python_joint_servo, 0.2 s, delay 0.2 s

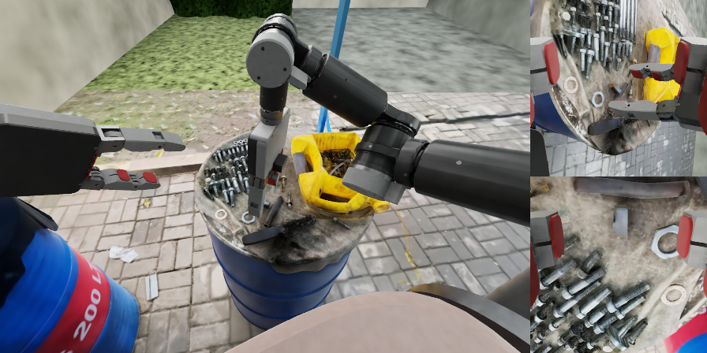R joints -20 106 -137 62 44 -114 14, 458 -196 47, 5 5 -100, -67 75 1, 105. L joints -148 -95 121 -98 -51 92 -67, 516 22 217, 30 -74 -61, -11 -66 74, 106. Torso joints 35. Base. Head -24 47. Camera 72 -33 572, 63 -27 -72, -41 -91 -1
right.servo_j([-0.355, 1.844, -2.387, 1.089, 0.762, -1.996, 0.250])
right.gripper.move(0.105)
left.servo_j([-2.586, -1.651, 2.119, -1.713, -0.885, 1.604, -1.167])
left.gripper.move(0.106)
torso.move(0.035)
base.move(0.000, 0.000, 0.000)
head.move(-0.419, 0.819)

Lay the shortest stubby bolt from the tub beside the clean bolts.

right.servo_j([-0.325, 1.751, -2.322, 1.160, 0.814, -2.106, 0.050])
right.gripper.move(0.106)
head.move(-0.417, 0.819)
